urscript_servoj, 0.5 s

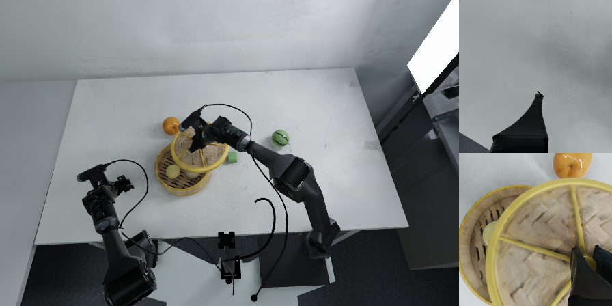R joints 48 120 -108 0 51 0, 364 103 161, 34 39 -86, 75 -67 -1, 15. L joints 31 50 -31 -5 43 5, 195 401 151, 47 24 -85, 45 -89 0, 75. Camera -163 -1 1053, 46 -1 -89, -5 -100 -1
servoj([0.8437, 2.0915, -1.8765, 0.0047, 0.8892, -0.0081]) # right
rq_move(217) # right
servoj([0.5362, 0.8697, -0.5441, -0.0833, 0.7472, 0.0953]) # left
rq_move(64) # left

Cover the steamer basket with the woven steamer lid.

servoj([0.9918, 2.2083, -2.0266, -0.0079, 0.9018, 0.0001]) # right
rq_move(255) # right
rq_move(62) # left
